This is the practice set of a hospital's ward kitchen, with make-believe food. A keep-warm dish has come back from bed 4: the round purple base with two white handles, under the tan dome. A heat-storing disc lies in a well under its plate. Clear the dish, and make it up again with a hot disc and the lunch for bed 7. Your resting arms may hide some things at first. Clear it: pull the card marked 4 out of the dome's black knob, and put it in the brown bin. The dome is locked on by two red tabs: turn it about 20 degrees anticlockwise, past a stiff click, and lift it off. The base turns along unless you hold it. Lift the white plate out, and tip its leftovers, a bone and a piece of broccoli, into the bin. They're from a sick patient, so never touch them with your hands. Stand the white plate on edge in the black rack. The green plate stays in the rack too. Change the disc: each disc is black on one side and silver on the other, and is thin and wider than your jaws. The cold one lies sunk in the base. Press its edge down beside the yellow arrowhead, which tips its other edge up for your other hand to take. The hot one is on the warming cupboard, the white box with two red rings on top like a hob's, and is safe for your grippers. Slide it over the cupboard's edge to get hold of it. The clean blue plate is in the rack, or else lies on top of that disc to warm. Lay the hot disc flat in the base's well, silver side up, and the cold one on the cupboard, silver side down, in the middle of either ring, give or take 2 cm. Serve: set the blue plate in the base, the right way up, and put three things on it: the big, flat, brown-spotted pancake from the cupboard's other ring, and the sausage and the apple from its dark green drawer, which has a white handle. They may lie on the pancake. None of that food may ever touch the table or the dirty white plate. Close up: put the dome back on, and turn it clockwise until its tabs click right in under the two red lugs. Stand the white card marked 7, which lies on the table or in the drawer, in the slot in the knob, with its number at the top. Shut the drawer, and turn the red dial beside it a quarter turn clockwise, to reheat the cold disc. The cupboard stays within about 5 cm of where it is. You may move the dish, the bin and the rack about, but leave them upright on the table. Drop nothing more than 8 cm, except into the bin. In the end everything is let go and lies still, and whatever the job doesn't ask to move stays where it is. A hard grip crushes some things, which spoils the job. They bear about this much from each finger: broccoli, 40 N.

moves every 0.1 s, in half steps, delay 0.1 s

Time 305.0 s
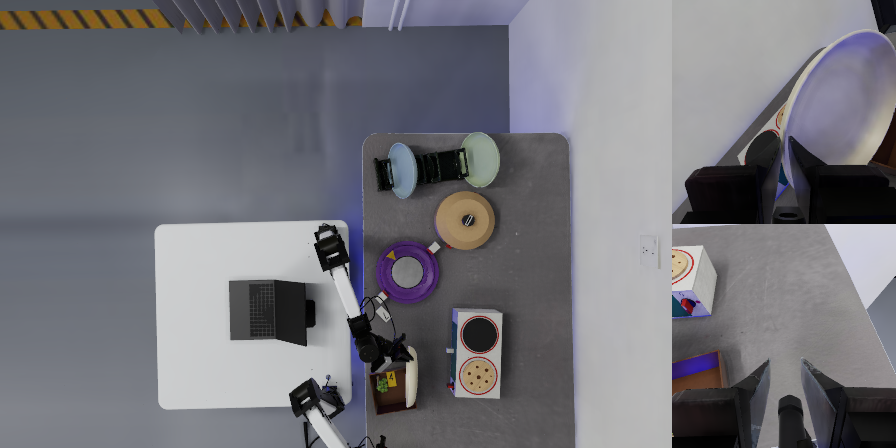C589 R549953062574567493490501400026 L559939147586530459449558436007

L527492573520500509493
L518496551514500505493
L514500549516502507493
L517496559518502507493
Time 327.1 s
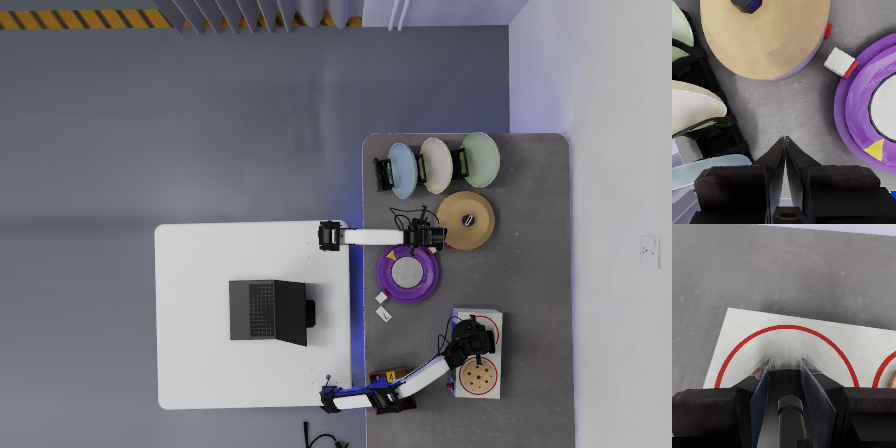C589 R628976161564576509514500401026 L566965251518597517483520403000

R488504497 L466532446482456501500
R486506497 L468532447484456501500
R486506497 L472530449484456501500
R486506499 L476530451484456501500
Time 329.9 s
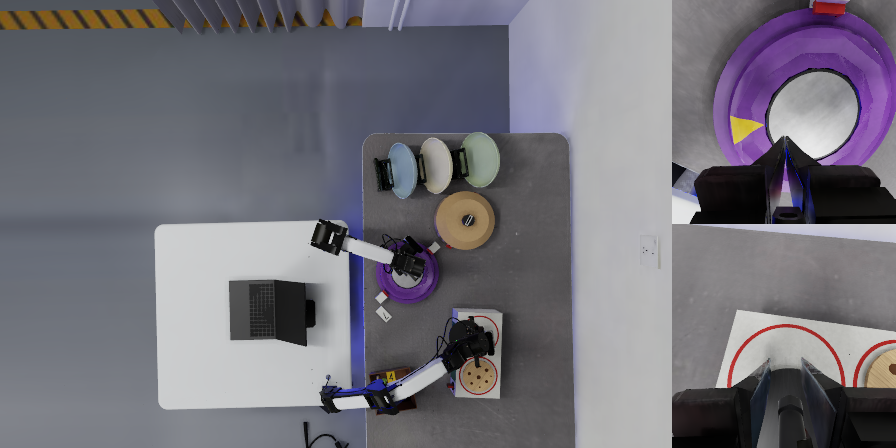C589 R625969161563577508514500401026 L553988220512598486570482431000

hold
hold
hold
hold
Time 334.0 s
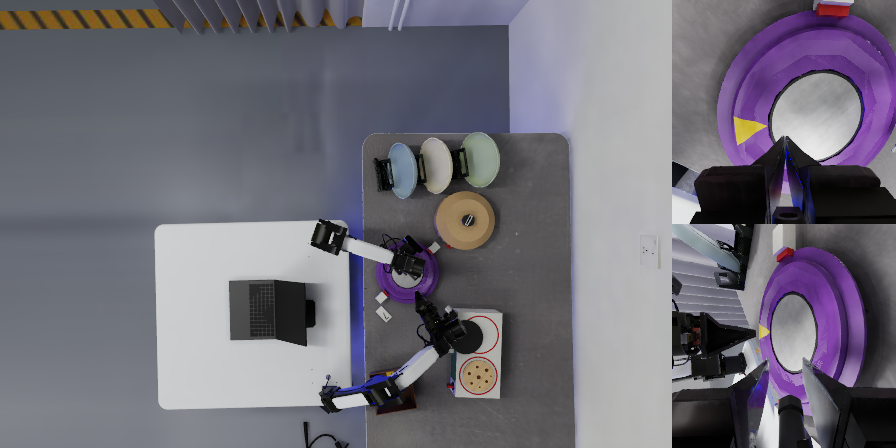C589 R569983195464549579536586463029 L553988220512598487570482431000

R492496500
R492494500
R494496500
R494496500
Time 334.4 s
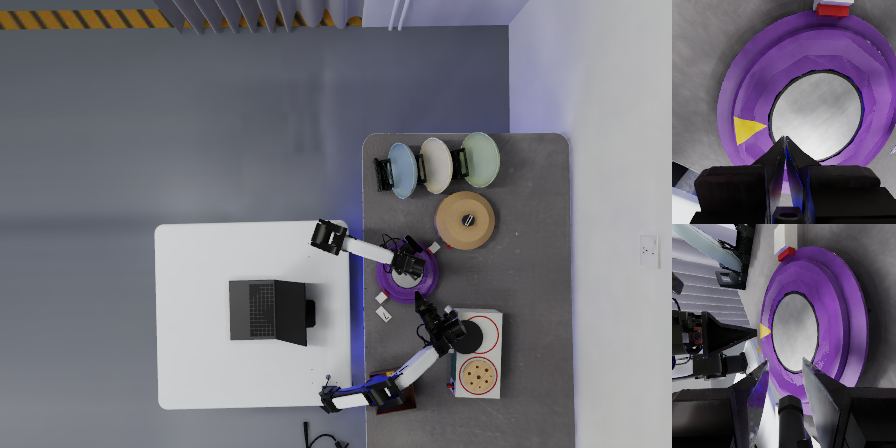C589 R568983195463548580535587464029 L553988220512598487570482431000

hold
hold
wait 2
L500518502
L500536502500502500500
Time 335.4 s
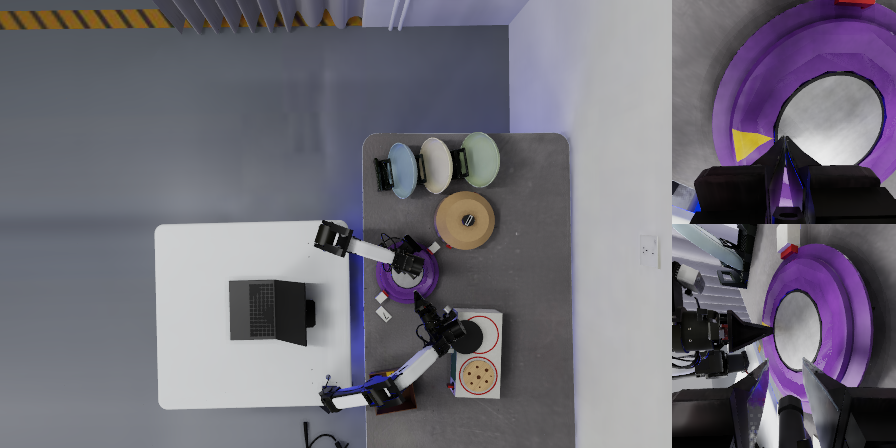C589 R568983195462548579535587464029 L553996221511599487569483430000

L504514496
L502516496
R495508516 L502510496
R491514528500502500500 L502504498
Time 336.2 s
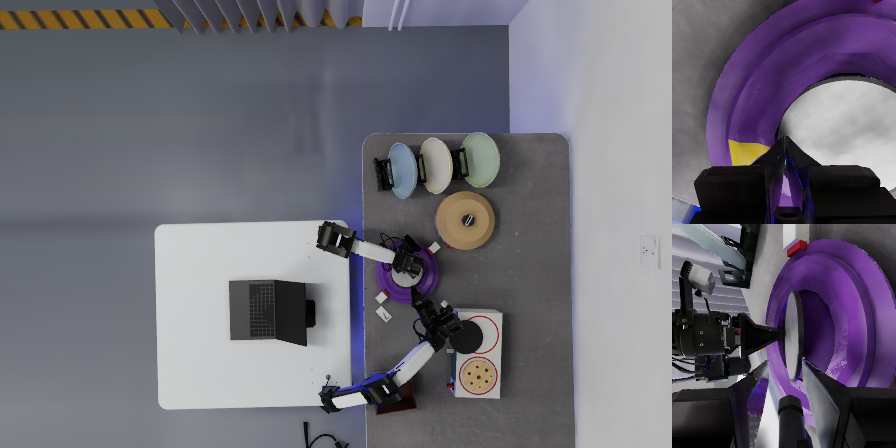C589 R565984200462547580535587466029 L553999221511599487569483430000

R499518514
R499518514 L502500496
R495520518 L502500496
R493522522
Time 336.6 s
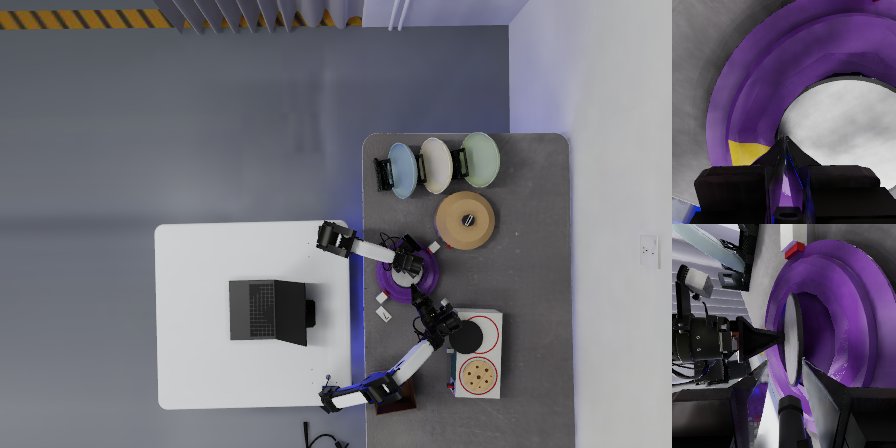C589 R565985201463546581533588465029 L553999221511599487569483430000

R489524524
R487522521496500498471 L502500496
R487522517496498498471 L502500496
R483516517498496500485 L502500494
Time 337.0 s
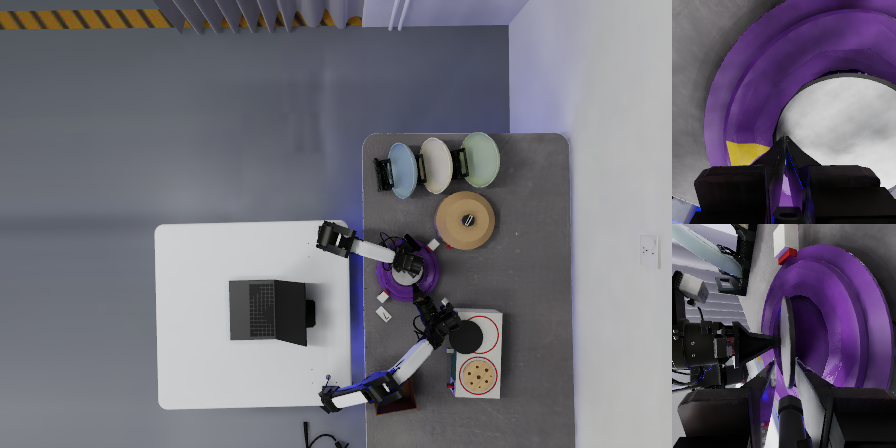C589 R566986203466547581535587464000 L553999222511599488569484430000

R481512515 L502500492
R481512515 L502500492
R481512515 L502500492
R481512515 L502500492
R481512515 L502500492
R481512515 L502500492
R481512515 L502500492
R481514515 L502500492
R481514515 L502500492
R481512515 L502498492
R481512515 L502500492
R488510509 L502500492
R492504506500498500500 L502500492
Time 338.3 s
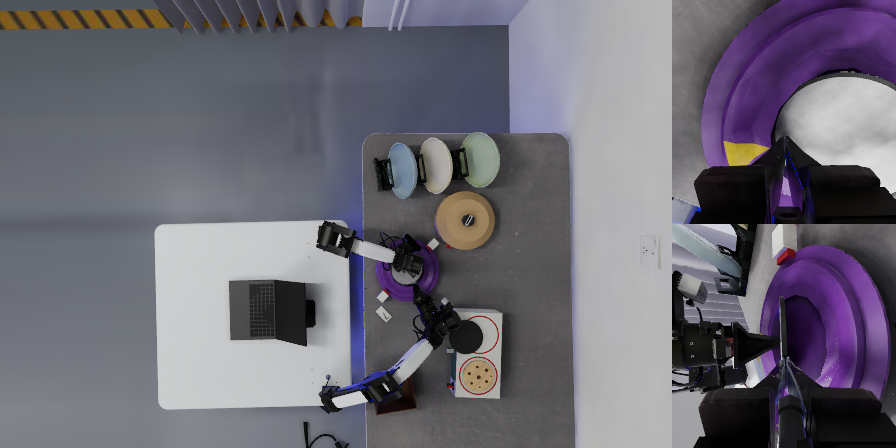C589 R566986203465547581535587464000 L553999222511599488569484430000

R496502502 L502500492
R500500498500500500500 L502500492
R498500498500500500521 L502498492
R500502500498500500521 L502498492
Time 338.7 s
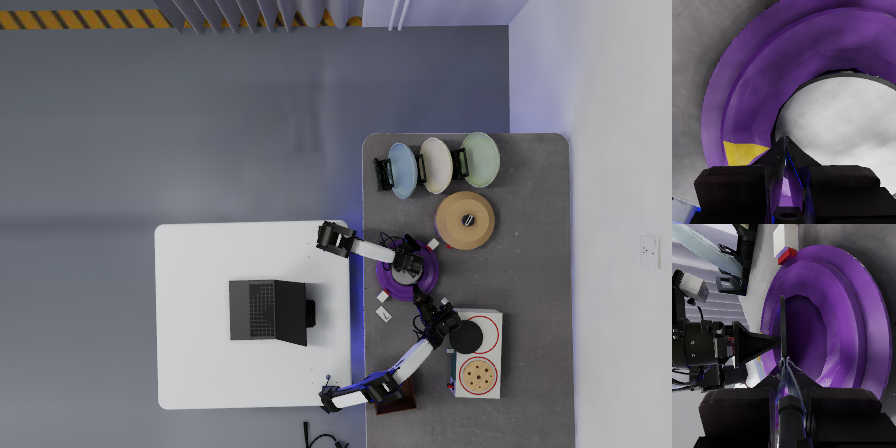C589 R566986202465547581535587465007 L553999222511599488569484430000

R502500500500500500514 L502500492
L502498492
L502498492
R504500502 L502500492
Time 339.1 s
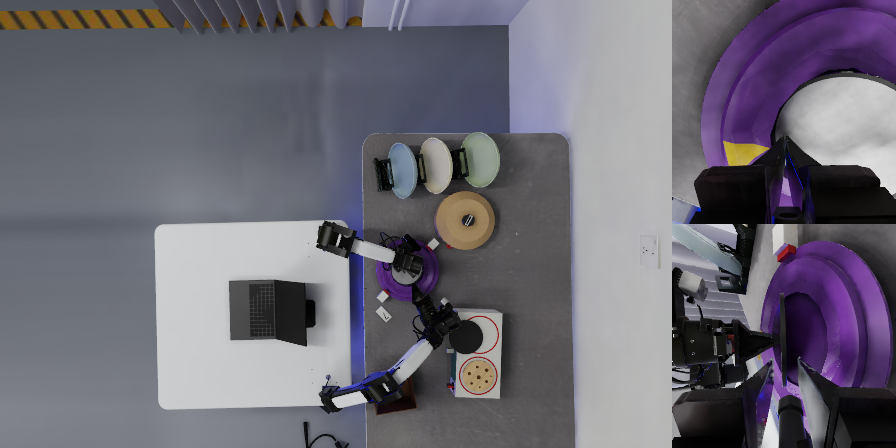C589 R566986202465547581534587465020 L553999222511599488569484430000

R504500502 L502500492
R500504508500498500500 L502498492
R495508514498496500500 L502498492
R491510516498494502500 L502500492
R489510514498494502500 L502500492
R492510510 L502498492
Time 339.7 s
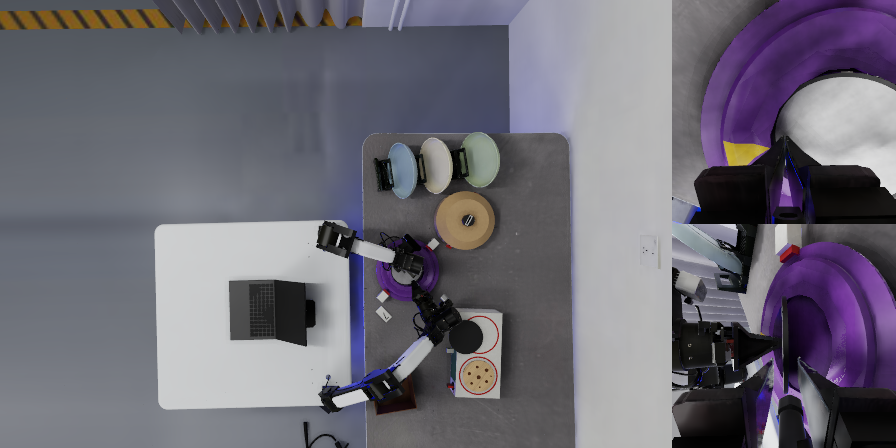C589 R565987205463547580535587465020 L553999222511599488569484430000

R491508512498494502500 L502498492
R493506512 L502500492
R494504506 L502498492
R496502500 L502498492
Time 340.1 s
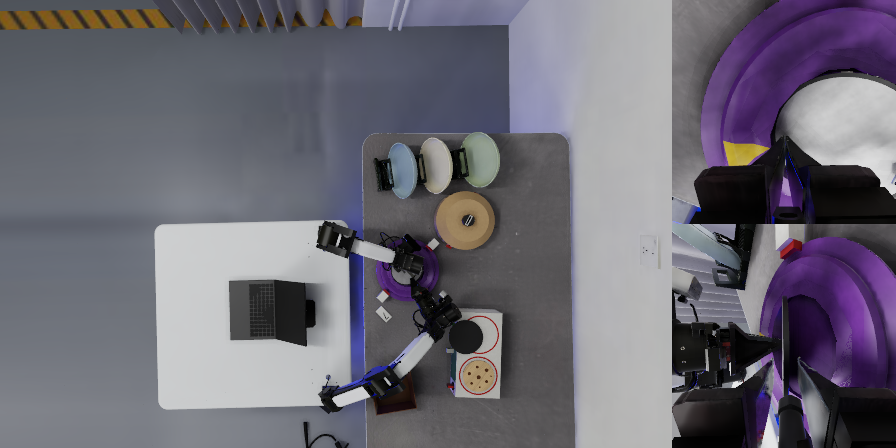C589 R564988207460548578536587465020 L553999222511599488569484430000

L502500492
L502500492
R498502500500500500480 L502498492
R498502500500500500480 L502498492
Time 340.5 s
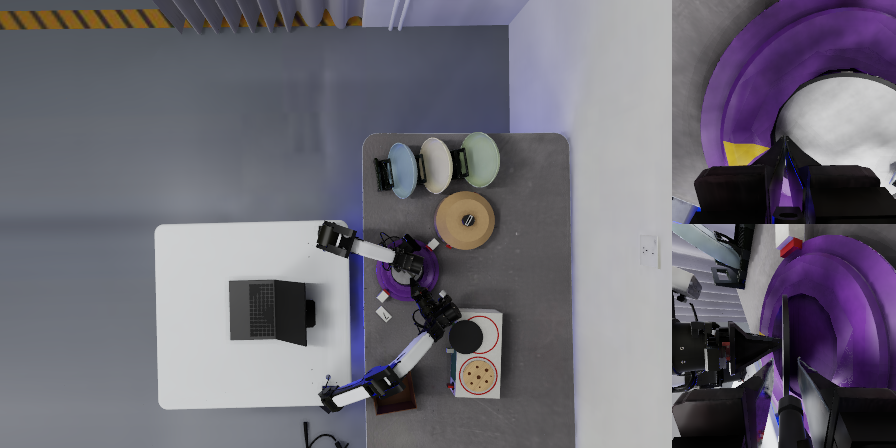C589 R564988207460548578536587466014 L553999222511599488569484430000

R498500500500500500492 L502500492
L502500492
L502498494
L502498494
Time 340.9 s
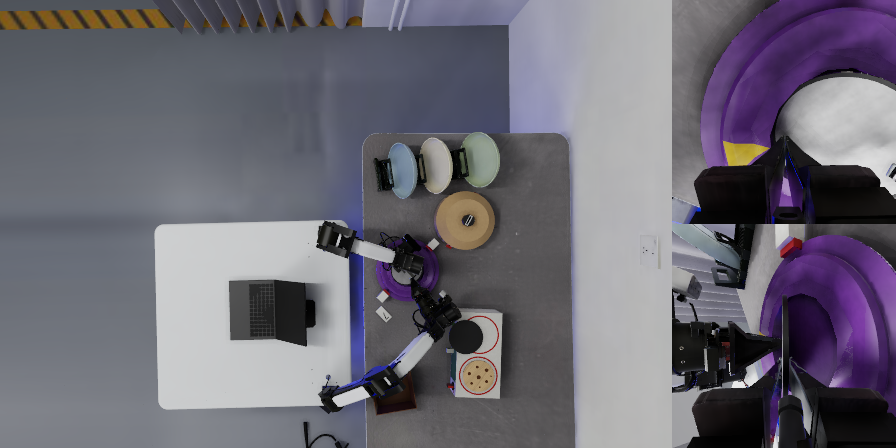C589 R564988207460548578536587466005 L553999222511599488569484430000

L502500492
L502500492
L502498494
L502498494
L502500494
L502498494
L502500494
L502500492
L502476492
L502454494
L498442502
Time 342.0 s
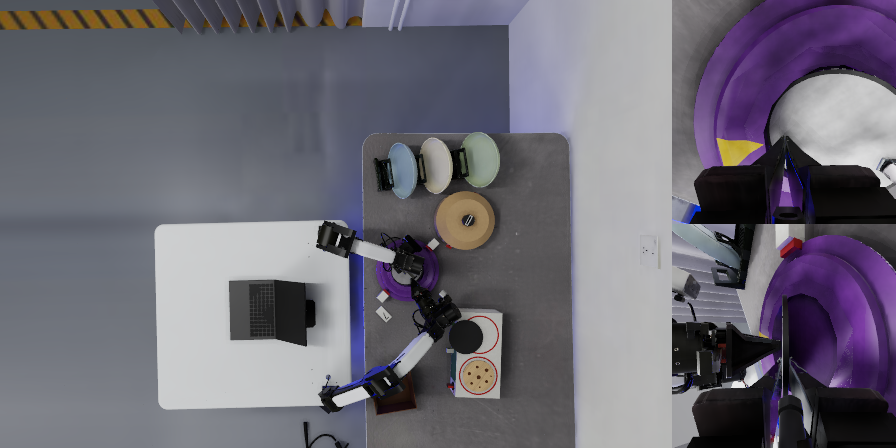C589 R564988207460548578536587466005 L554995220513598484568480430000

L490444510
R505486488 L488466509504498504500
R511470476 L488486509
R518446465 L490498510504498504500
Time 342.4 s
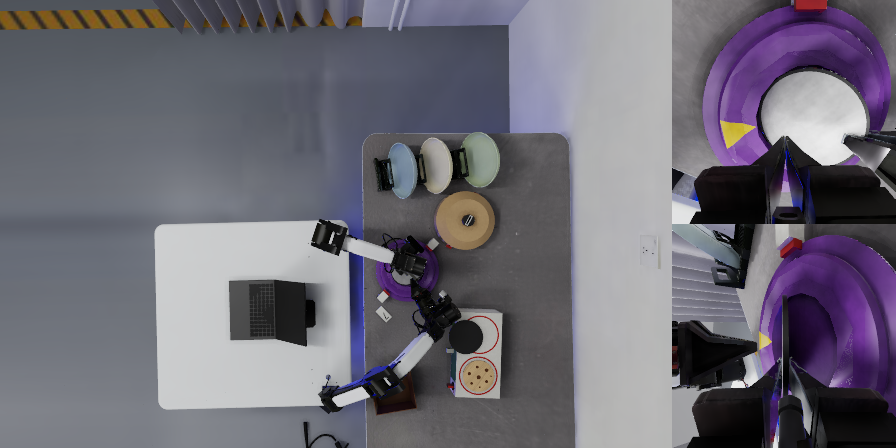C589 R564987206460548578536586465005 L554988220513598484568480430000

R524430463 L494498508
R521438473 L494498508
R519438473506498496496 L496496508
R519434469504496494496 L498496508
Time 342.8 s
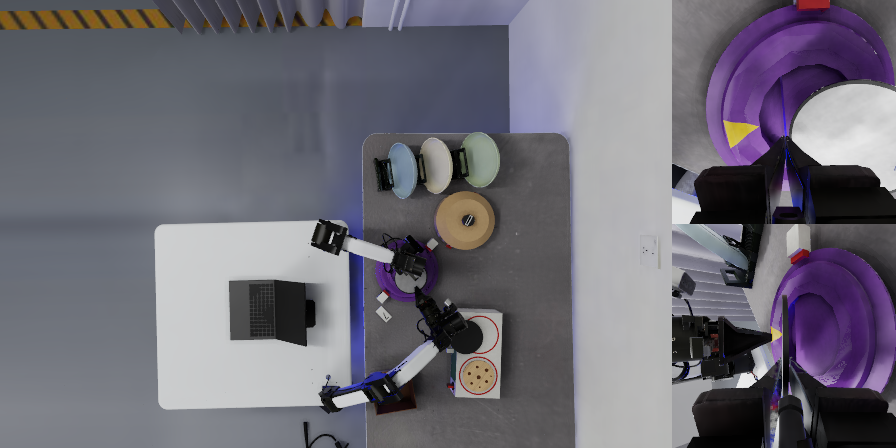C589 R567977200460550577536586463005 L553987220511598484568481430000

R519434469504496492496 L500498506
R524454463505494480496 L498498504
R528476457505490468496 L500496502
R530488457504486458496 L500496502
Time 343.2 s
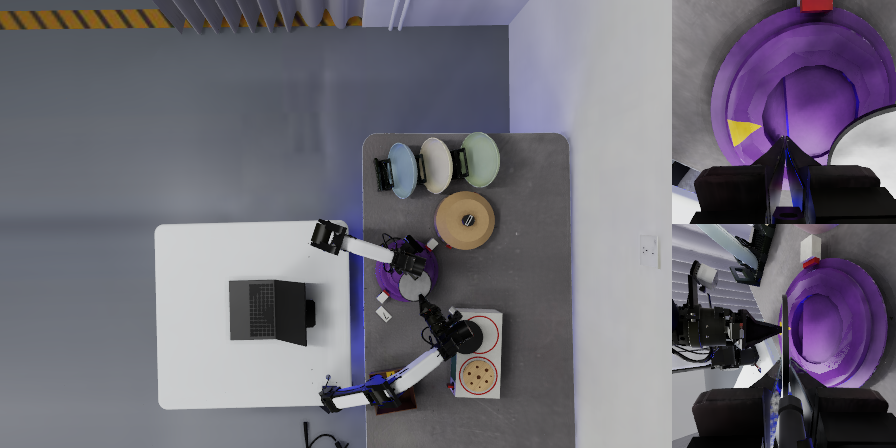C589 R570969193461552576545583466005 L553987220511598486569482430000

R530488459504486454496 L500496500
R524488461504486452496 L500496500
R520488463504484454496 L500496500
R520490465504484454496 L500494500
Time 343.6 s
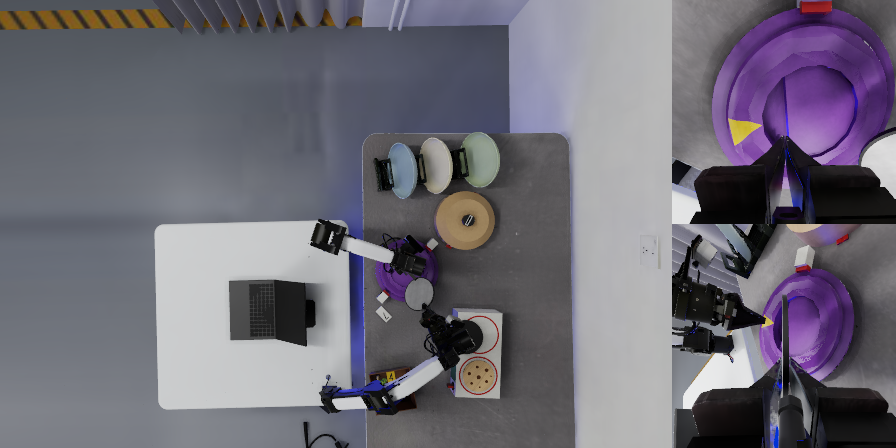C589 R573967187468560573566570472005 L553986220511598486569482430000

R518492465502484454496 L500494500
R518490465502486454496 L500494500
R515490467504486454496 L500494500
R513490469504484454496 L502492498500500496500
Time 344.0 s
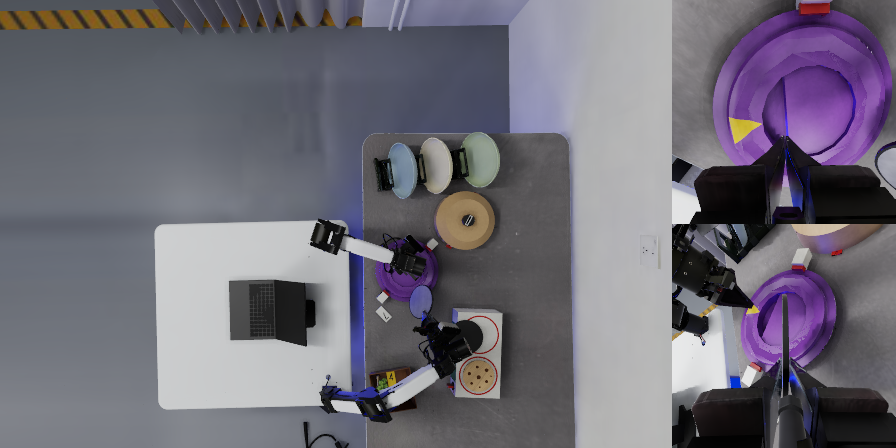C589 R573966180478568570586548481005 L553985221511598486569482430000

R513488469504484454496 L504490494498498494500
R511486468504484454496 L506490490496496492500
R511486468502486454496 L507492488494496490500
R511486468502484454496 L509492488494496490500
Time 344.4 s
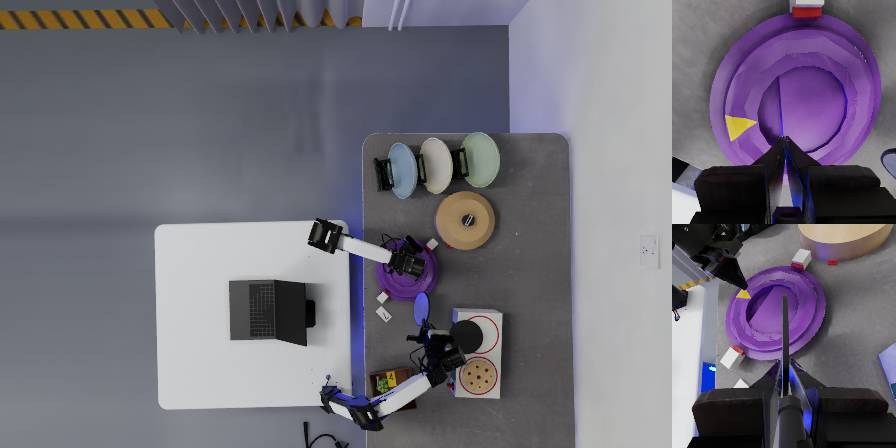C589 R572965174487571569596528490005 L554984220515598484569478431000

R509486468502484454496 L511490486494494490500
R509486466502484454496 L513488483493494488500
R509484468502484454496 L513488479491492486500
R509482468502484454496 L515486475491492484500
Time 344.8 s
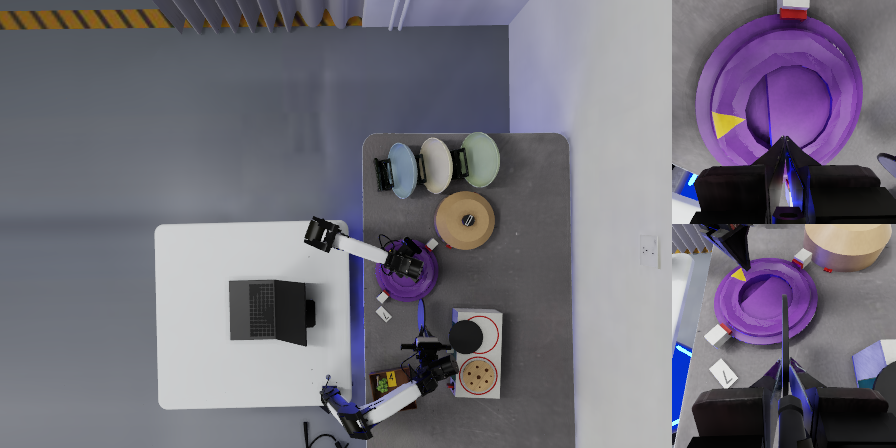C589 R571964168498574568600502501005 L555981217523596481570471435000

R507482466502484454496 L517486473491492484500
R508484464502484454496 L521486467491490482540
R508482464502484454496 L524486465489490479540
R510482464502482456496 L526484459487490479540
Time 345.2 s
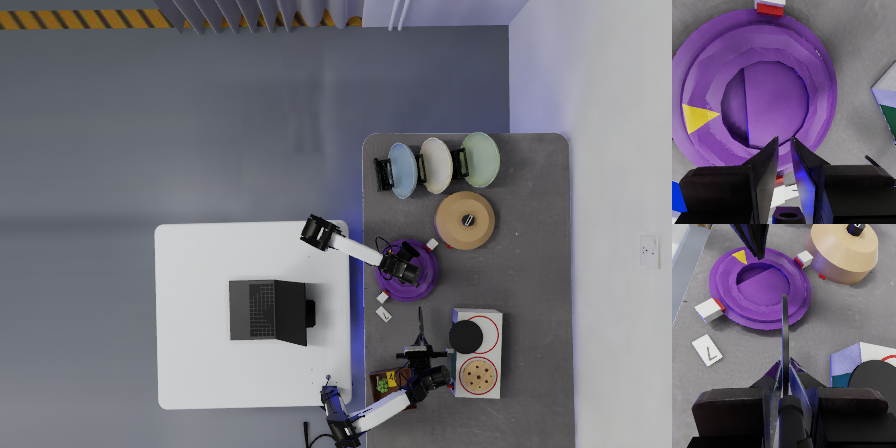C589 R569962161510572568596474513005 L558979211535591477569458441031

R510480462502482456496 L528484457487488477538
R508482460500482456496 L532484451487488475525
R506478462502482454496 L534484447487486475510
R506478460502482454496 L539486442485486473500
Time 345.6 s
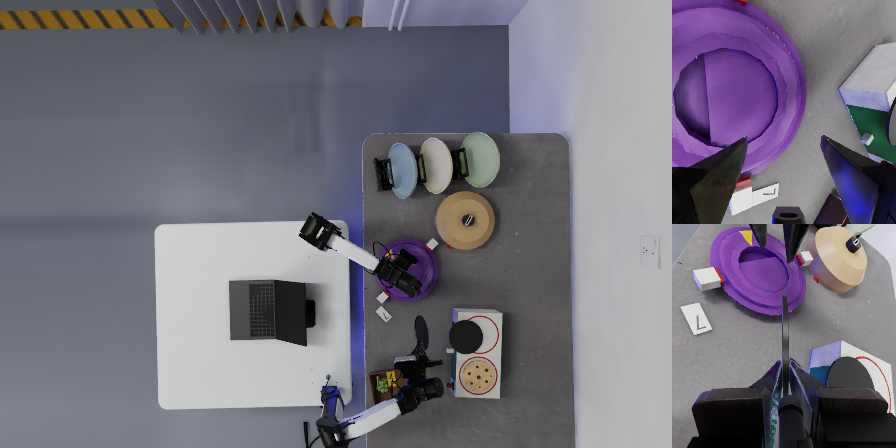C589 R569961153520570569584452525005 L563976202549583473566444449069

R506478460502480456496 L539488440483486473500
R506478458502480456496 L543486436483484471500
R506478458502480456496 L545484432481484471500
R507480474501486470496 L532488457487488479500
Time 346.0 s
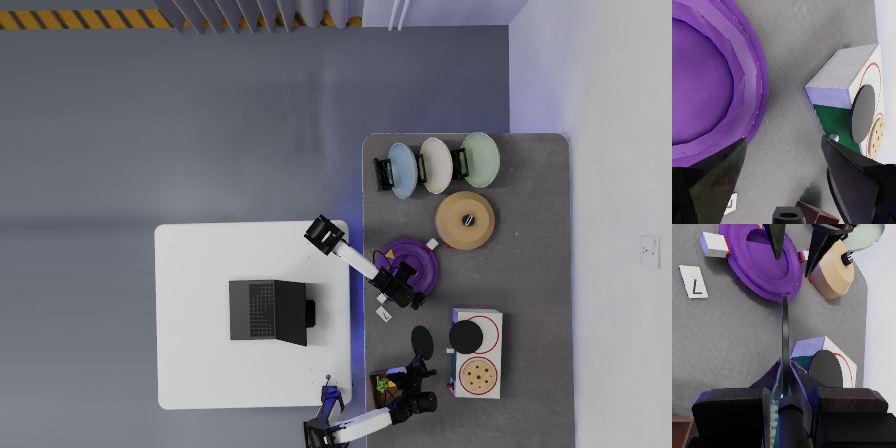C589 R568960146528565571568435533005 L569975191562573471560432459069

R507480474501486472496 L532488457487488479500
R508480464501484468496 L538492446487488475500
R505482468501488472496 L532492451487490479500
R505482470501486472496 L536486454485488477500
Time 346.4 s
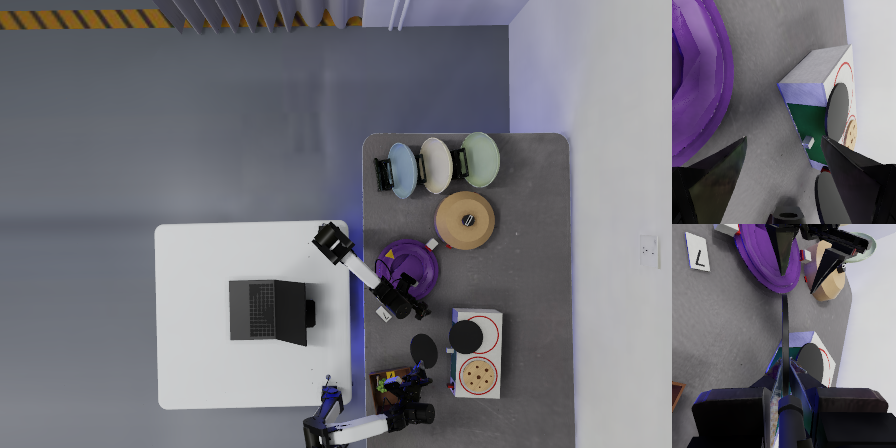C589 R569958138533561572552424540005 L575974181574560471553421470069

R508482462501484468496 L542486444483486473500
R507484466501486472496 L534490451487490477500
R503484468501486474496 L534488459487490477500
R503482468501486474496 L538488462487488475500
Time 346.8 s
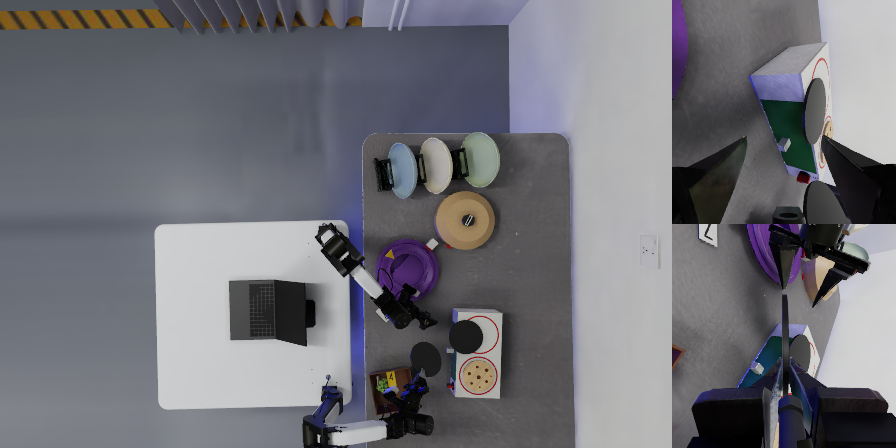C589 R570957133536556574537418544005 L581973173583548472544413479069

R505486466501488476496 L534492461487490477500
R503488478501490482496 L523490473489494483500
R502486490503494488496 L521490479491494486500
R502484498504498494496 L519494481493494488500
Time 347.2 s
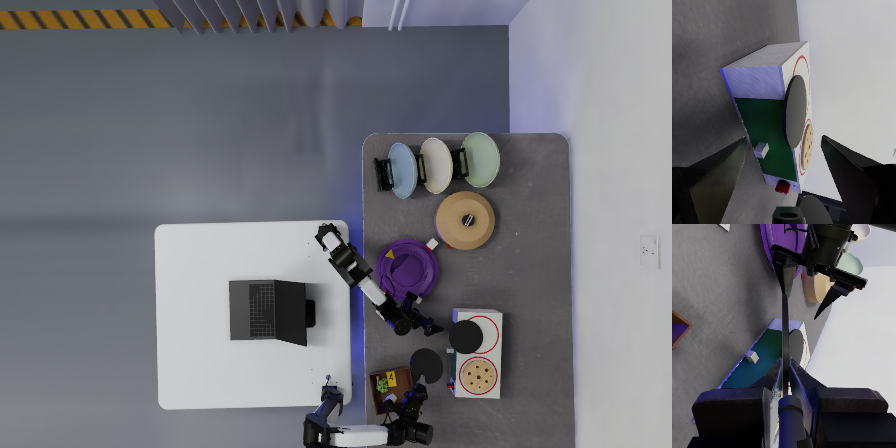C589 R570956128537553576524415547005 L587971167590535474533406488069

R504486498 L517498483495496488500
R504486498 L515498487494496490500
R504486498 L513498487496496490500
R504486498 L511498486496498492500
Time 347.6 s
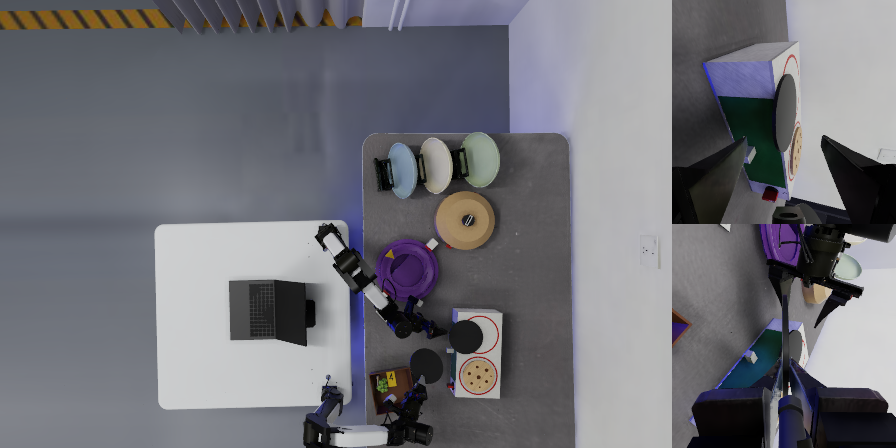C589 R570956128537553577524415547005 L590970165593528477527404494069

R504490500 L511500486498498492500
R502494500 L511502488498498492500
R502496500 L504504492
L500502496
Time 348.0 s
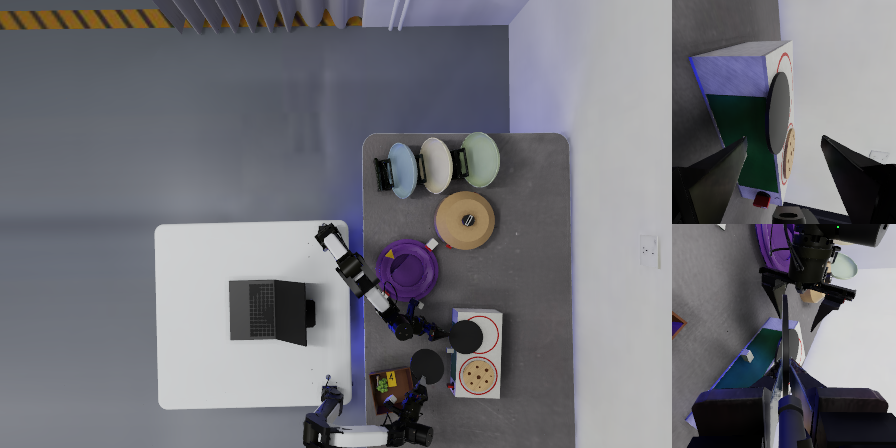C589 R571955128538551577523414546005 L592970163595524478523403496069

hold
L500502496
L500502498
L500504498
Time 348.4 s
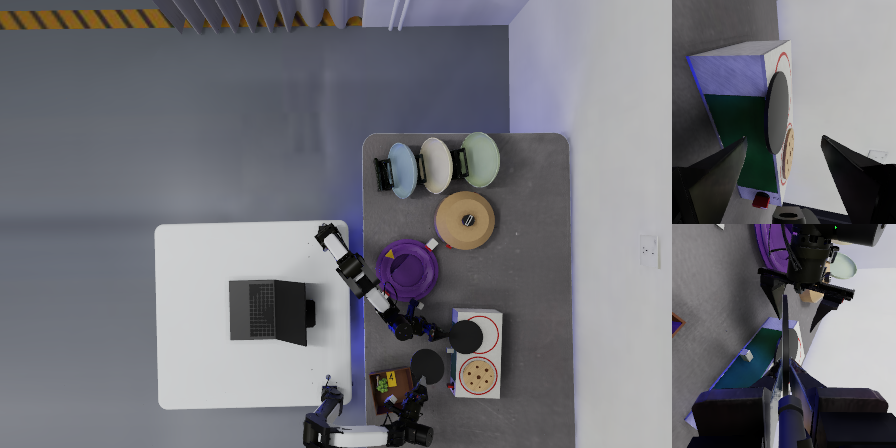C589 R571955128538551577523414546005 L592970163595523478523403496069

hold
hold
hold
hold
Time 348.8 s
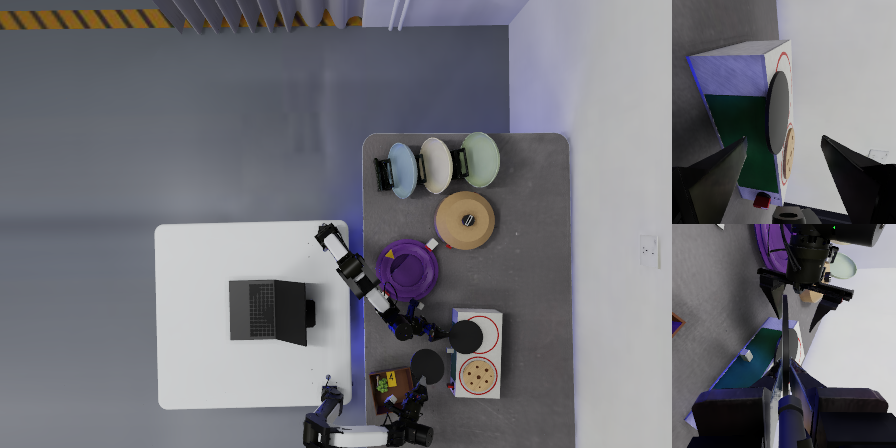C589 R571955128538551577523414546005 L592970163595523478523403496069

L514500495
L528500491
L528500491
L524502495
L520502497
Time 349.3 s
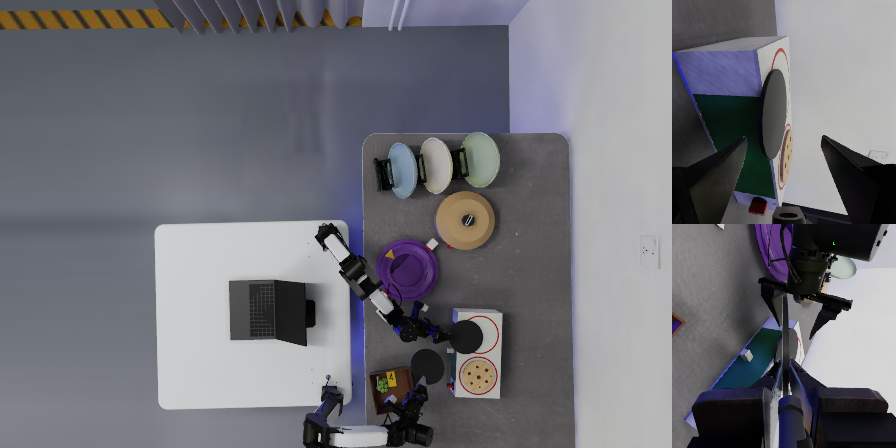C589 R571955128538551577523414546005 L597970161595523478522403496069

L518502497
L512502499
L512502499
L514502499
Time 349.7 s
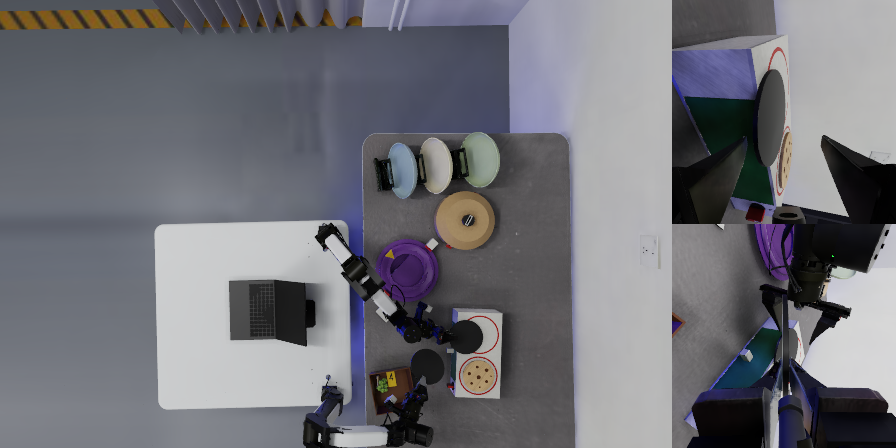C589 R571955128538551577523414546005 L599970161595523477522403496069

L516502497
L514502499
L508502500
L504502500
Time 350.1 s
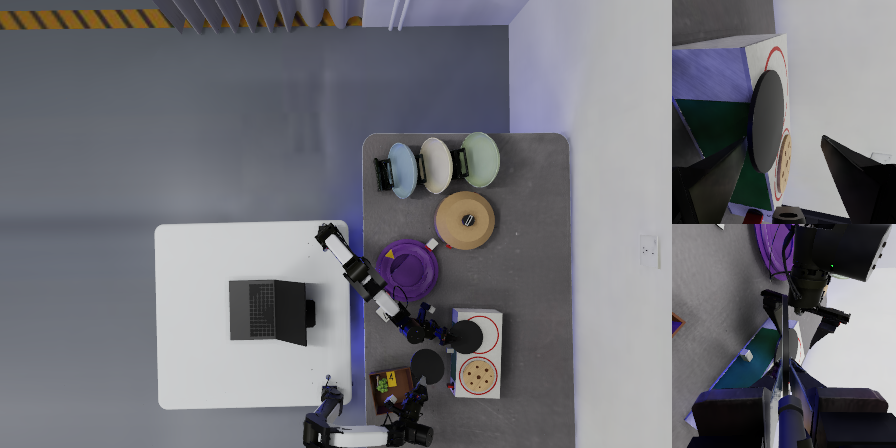C589 R571955128538551577523414546005 L602970160595523477522403496069

L502502500500500500460
L502502500500500500460
L502500500500500500460
L502498502500500500465
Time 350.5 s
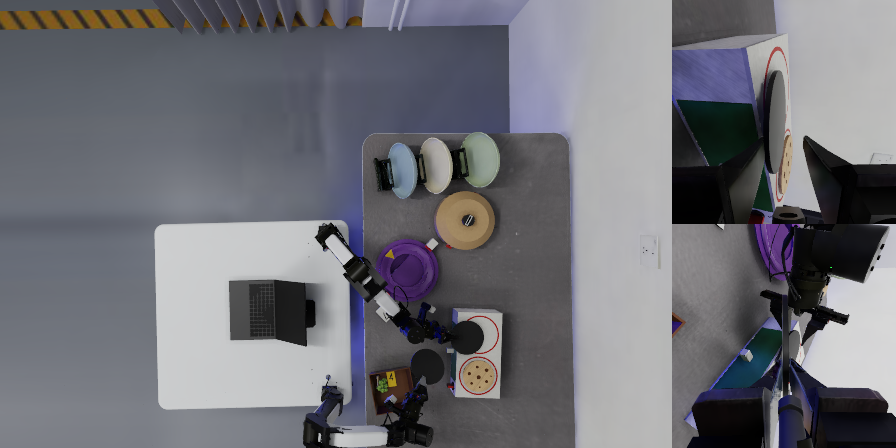C589 R571955128538551577523414546005 L602971160595523477523403495023

L502498502500500500477
L500498500500500500495
L500500500500500500495
L500500500500500500495
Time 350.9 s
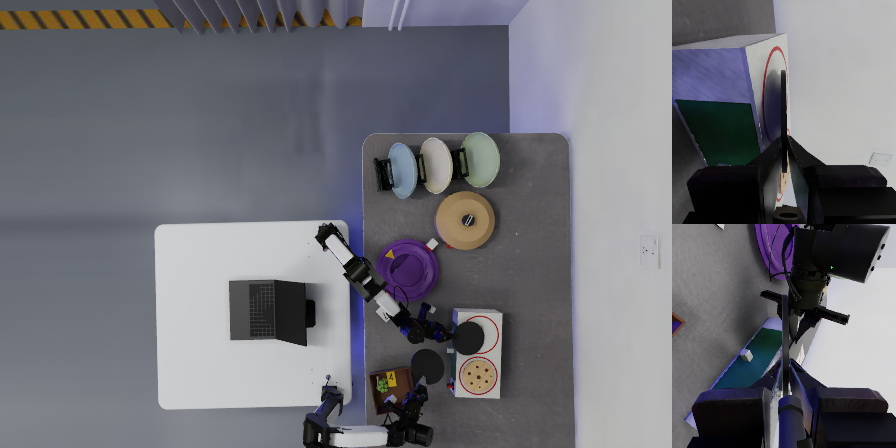C589 R571955128538551577523414546005 L602970160595523477523403496005

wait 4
L500478502
L500458502502500500495
R502500500 L494452510514506499495
R504500502 L489456516526510497495
R504500502500502498496 L485470521536512496495
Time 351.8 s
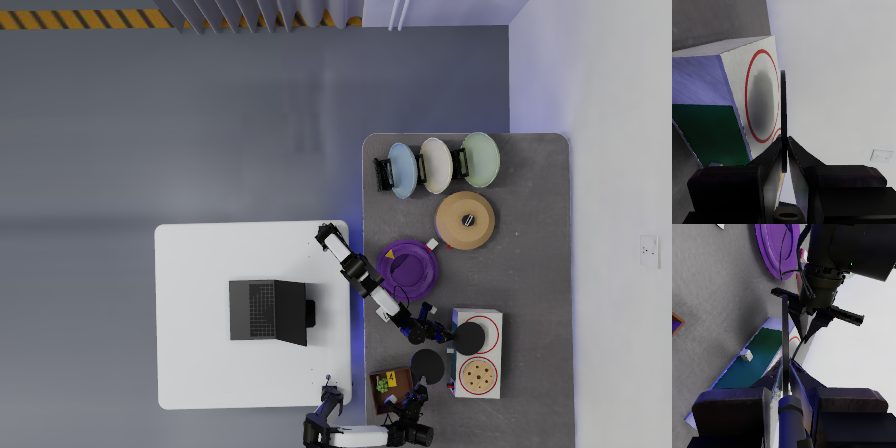C589 R571955127538551577523414546005 L601964161594525476523403489005

R504500502 L481478525540514496495
R504504504 L477482527540514496495
R504508504498504502496 L475480527540514496495
R506508502 L473482529540514494495
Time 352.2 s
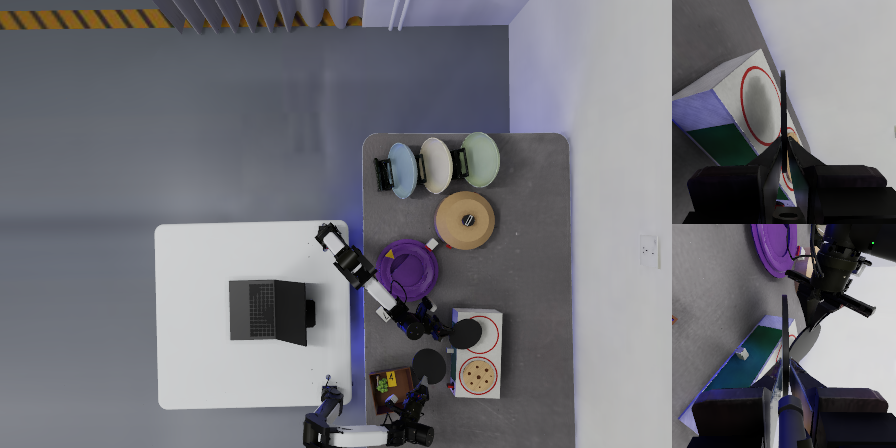C589 R572954128539550577522413545005 L597961166592530475520409463005

R508508502498506502496 L471484529540516494495
R508510502498506502496 L469486531540516494495
R508510502498506500496 L467486531540516494495
R510508502498508500496 L465488530540514494495
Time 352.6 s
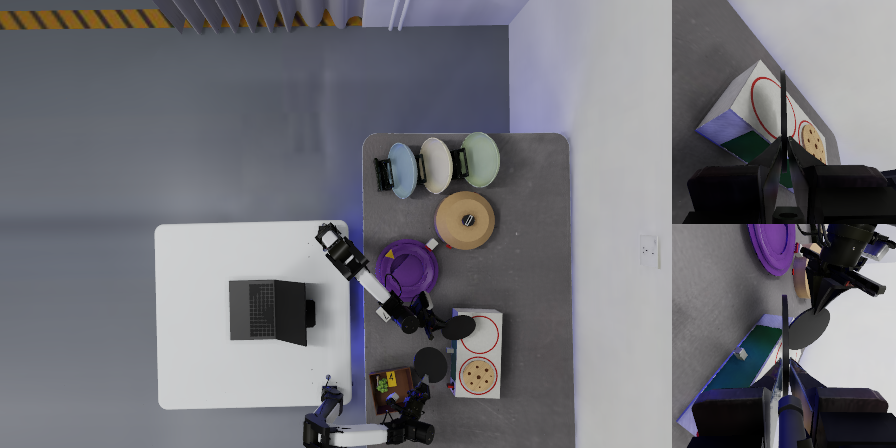C589 R573954129541549577523413544005 L590960172590536474512424436005

R510508502498508500496 L465488530538514494495
R512508503498508500496 L465490532538514494495
R512508503498508500496 L463490532538516494495
R514508505498508500496 L463492532540516494495
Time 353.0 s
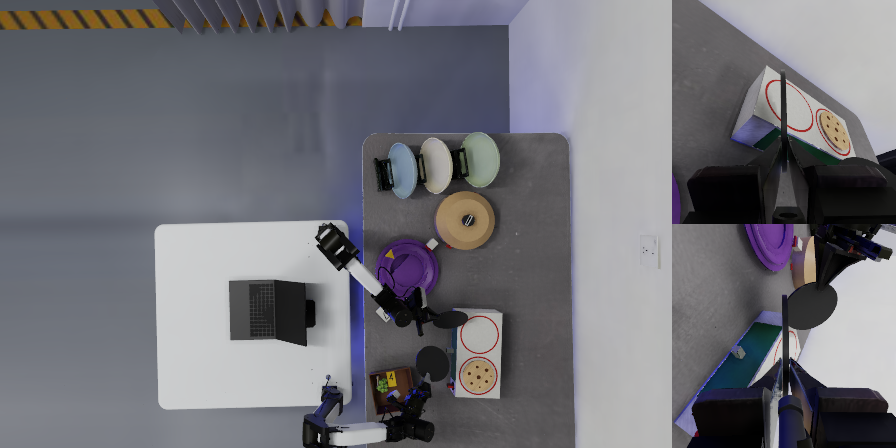C589 R575954131544549576524413542005 L583959178588540475503443418005

R516508505498508500496 L463494532540516494495
R518508507498510500496 L463496530538516492495
R520508507498512500496 L463496532538514492495
R522508507498512500496 L465496532538514492495
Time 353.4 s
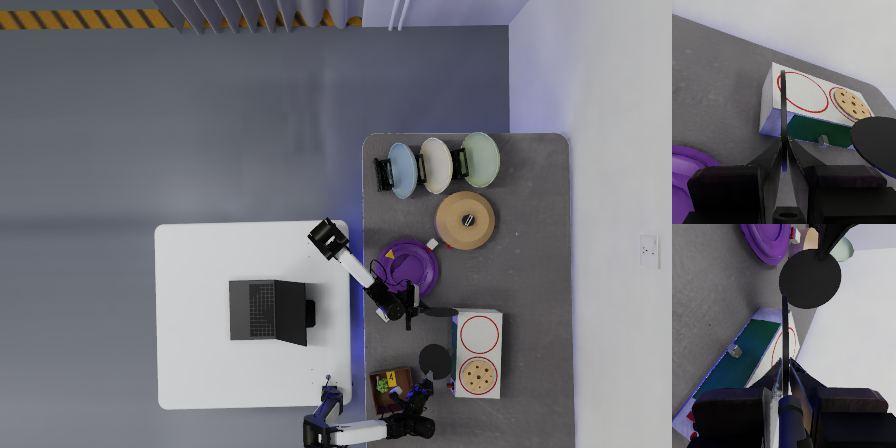C589 R577954132546548574525412541005 L575960184586544476493463408005

R522508507498512500496 L466496535538514492495
R524508509498514500496 L468498535538514492495
R524506509500514498496 L469498533538514492495
R526506509500514498496 L469500533538514492495
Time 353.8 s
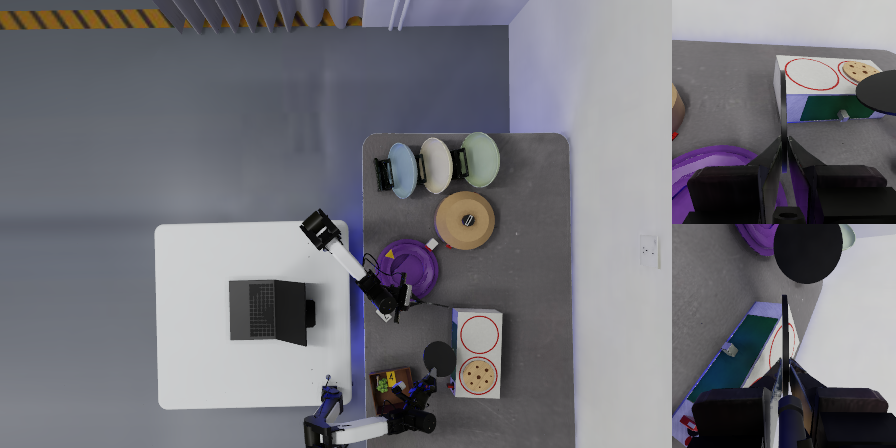C589 R581955135551548571527412539005 L567962191585548478480491402005

R528506509500516498496 L471502533538514492495
R528504511498516498496 L473502531538514492495
R530504511498516498496 L473500531538514490495
R532502511500516496496 L475502529536514490495
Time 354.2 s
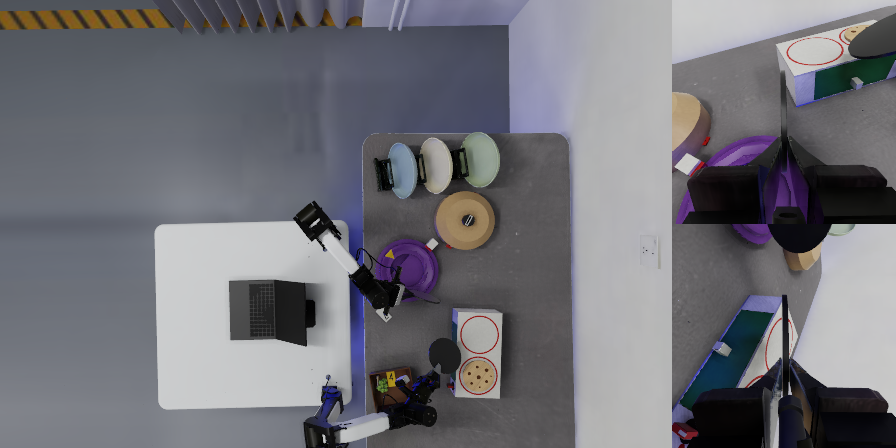C589 R584956139556548568530412537005 L561965197584551482470517406005

R534500509500518496496 L477502529536514492495
R534498511500518496496 L479504527536514492495
R534498511500518496496 L481504527536514490495
R538496512500520494496 L483506527538514490495
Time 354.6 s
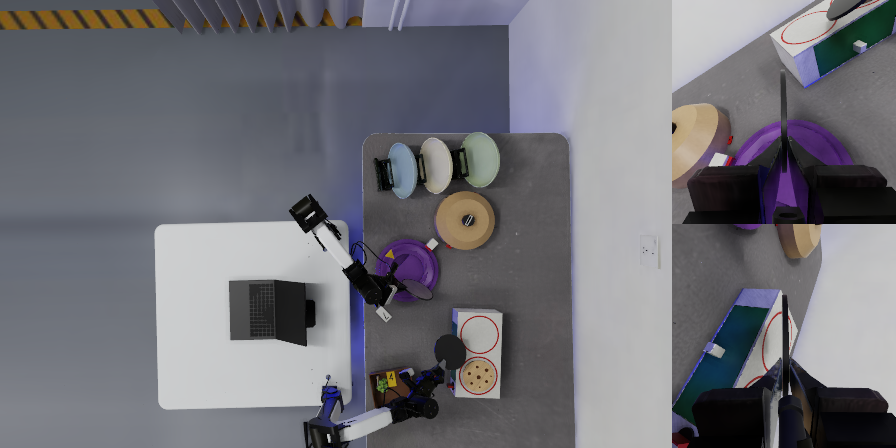C589 R589957142561547564533412534005 L556968202584552485460540418005

R537496514500520494496 L485504525536514490495
R539496514500520494496 L487504523536514492495
R539494514502520492496 L489506522536514492495
R540494512502522492496 L491506522536516492495
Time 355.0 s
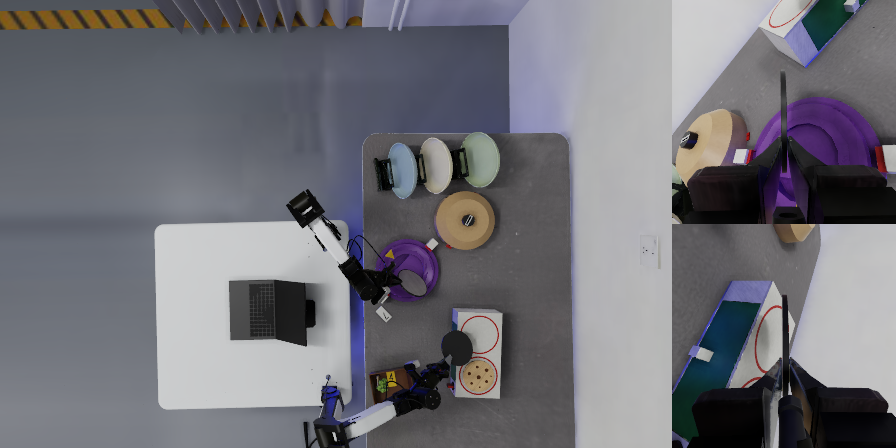C589 R594958146567546558534411530005 L552972207584553490454561436005

R540494512502522492496 L493508520536516490495
R542494512502522494496 L495506518534516489495
R542496512502522494496 L499506516534514489495
R542498512502524492496 L503504514532516489495
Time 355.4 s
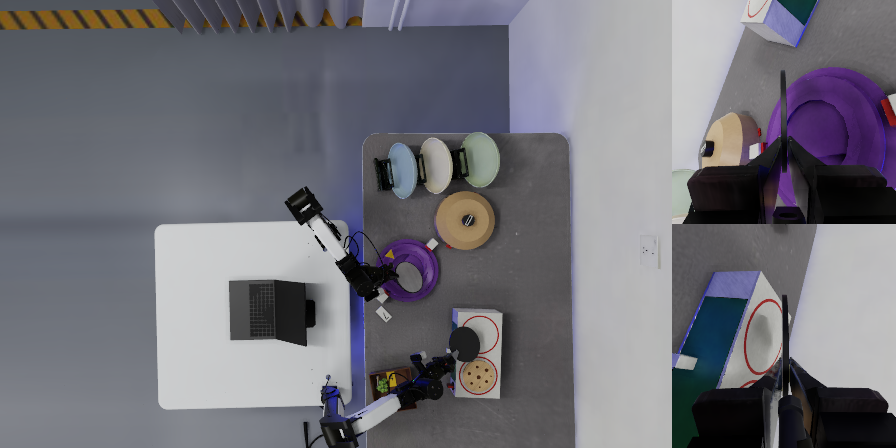C589 R600958149573544552536410526005 L550975211584553493449575457005

R542500512502524492496 L505506514532516489495
R540498510502524492496 L508504510530514489495
R536498506502522492496 L508502506526512491495
R532498503502518492496 L510498504520510491495
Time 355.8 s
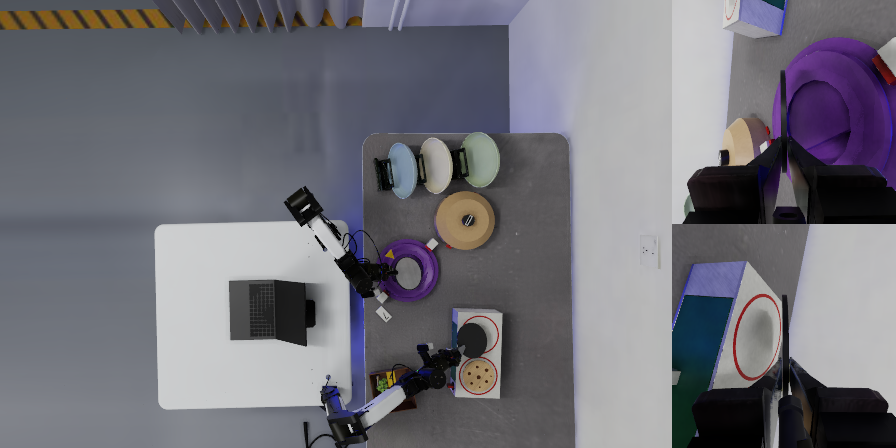C589 R606961153579542543537409521005 L550980214585552495448584484005

R522494499500512494496 L508492502508504492495
R518492499500512494496 L508492500504504492495
R518494499500512494496 L508494500506504492495
R520500501500514494496 L508496500508504492495
